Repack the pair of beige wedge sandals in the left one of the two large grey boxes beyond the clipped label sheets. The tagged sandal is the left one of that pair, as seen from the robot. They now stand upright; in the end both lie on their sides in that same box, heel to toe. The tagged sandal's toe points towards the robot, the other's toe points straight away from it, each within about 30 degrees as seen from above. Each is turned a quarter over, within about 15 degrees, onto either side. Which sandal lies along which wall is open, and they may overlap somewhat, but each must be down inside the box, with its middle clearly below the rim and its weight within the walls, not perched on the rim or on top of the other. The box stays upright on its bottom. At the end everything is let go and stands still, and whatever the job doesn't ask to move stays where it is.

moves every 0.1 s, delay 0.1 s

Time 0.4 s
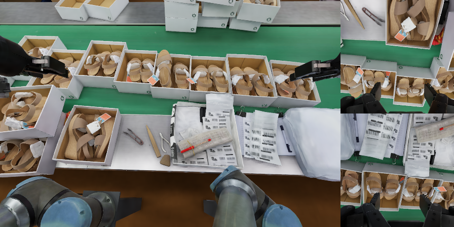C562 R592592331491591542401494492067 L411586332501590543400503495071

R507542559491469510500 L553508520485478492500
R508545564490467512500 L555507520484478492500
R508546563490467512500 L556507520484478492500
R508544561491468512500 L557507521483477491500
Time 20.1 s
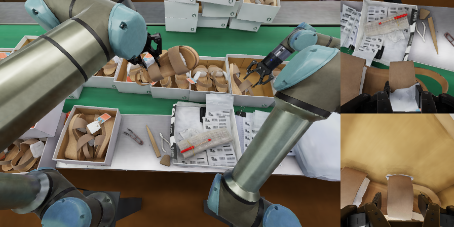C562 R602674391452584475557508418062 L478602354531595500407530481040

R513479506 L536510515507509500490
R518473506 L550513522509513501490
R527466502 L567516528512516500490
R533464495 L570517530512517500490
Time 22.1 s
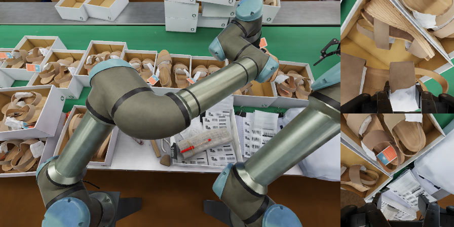C562 R654626369452584475557508418062 L593636404546584530438505578040

L529525510503505500490
L521517507502504500490
L509510501
L504505500
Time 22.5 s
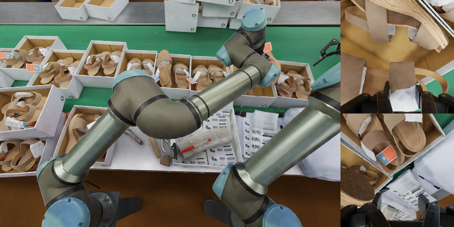C562 R654626369452584475557508418062 L603644408548582531443502582040

L501501498
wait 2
L501507500
L501513501500499501490
L502527503
L503536505501498500490
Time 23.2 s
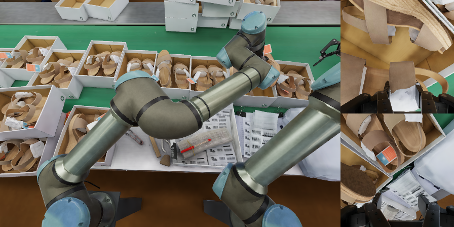C562 R654626369452584475557508418062 L603648408547582531443502582040

L505540506
L506537507
L507532506
L506529505
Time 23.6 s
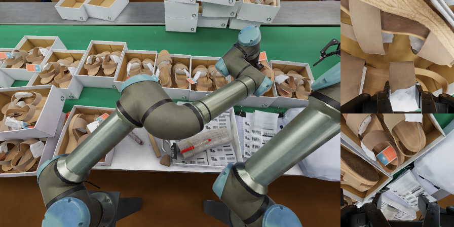C562 R654627369452584475557508418062 L605661410547582532442501581040

L504523504
L502519503
L502517502
L502518502
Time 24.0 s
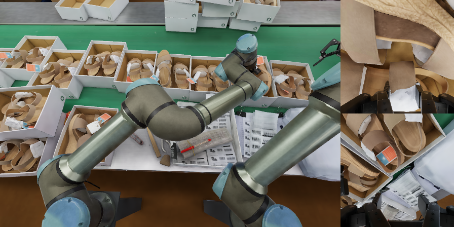C562 R654627369452584475557508418062 L606669411547582532442501581040

L501516502
L501510502
L501503501
L500502501
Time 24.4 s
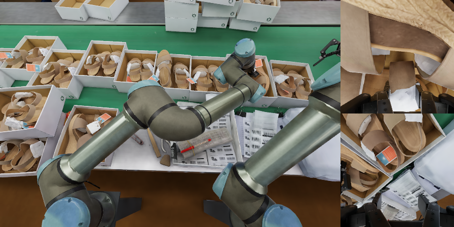C562 R654627369452584475557508418062 L607674411547582532442501581040

hold
hold
hold
hold
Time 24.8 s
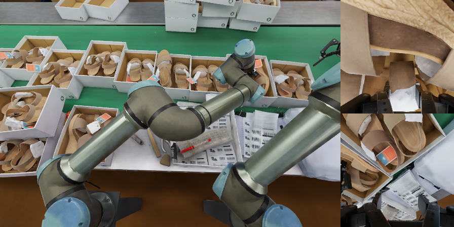C562 R654627369452584475557508418062 L607675411547582532442501581040

L500499501500500500516
L500499501500500500516
L500499500500500500516
L498501499500500501512
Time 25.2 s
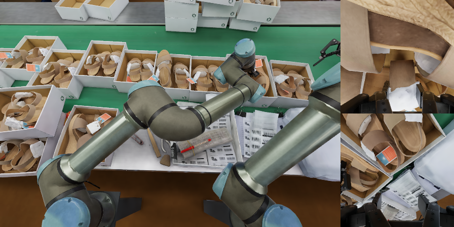C562 R654627369452584475557508418062 L607674411547582533442501581050

L497498498
L496491497
L490479493
L485469489
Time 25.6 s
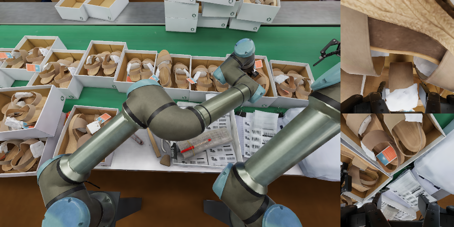C562 R654627369452584475557508418062 L605674410546583532442501581056

L479456485
L475450482
L471444480
L468440478
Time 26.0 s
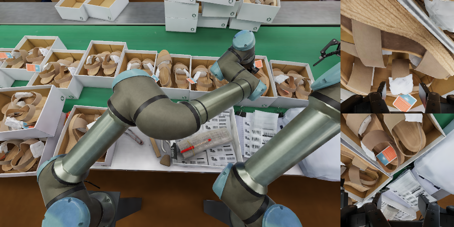C562 R654627369452584475557508418062 L598659405546583532442501581056

L468439478
L468441478
L476457484
L484471489
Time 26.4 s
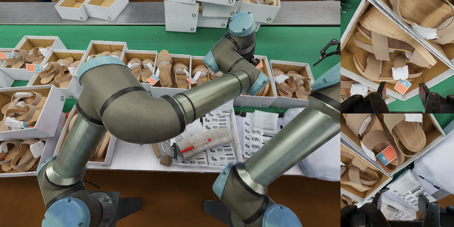C562 R654627369452584475557508418062 L586639397547582533442501581056

L493488496
L497494498
hold
hold
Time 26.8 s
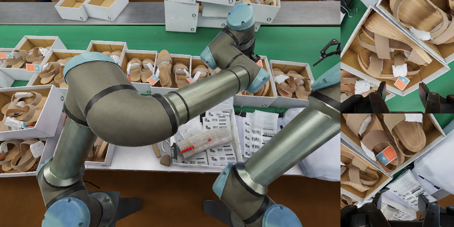C562 R654627369452584475557508418062 L584634395547582533442501581056

hold
hold
hold
hold
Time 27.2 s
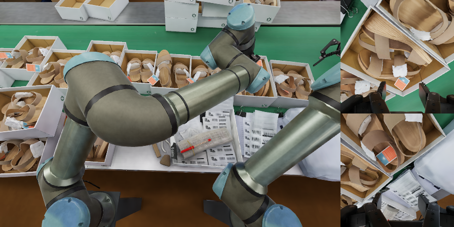C562 R654627369452584475557508418062 L584634395547582533442501581056

hold
hold
hold
hold
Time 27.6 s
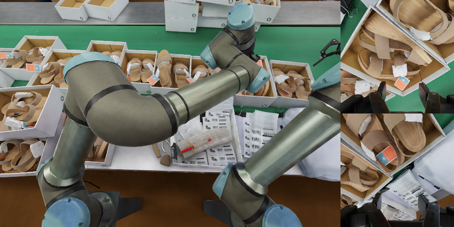C562 R654627369452584475557508418062 L584633395547582533442501581056

hold
hold
hold
hold
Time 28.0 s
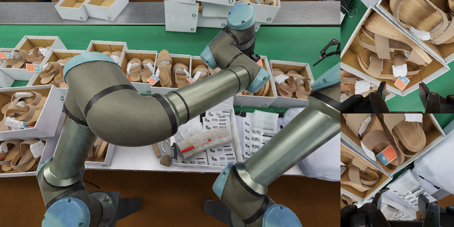C562 R654627369452584475557508418062 L584633395547582533442501581056

done
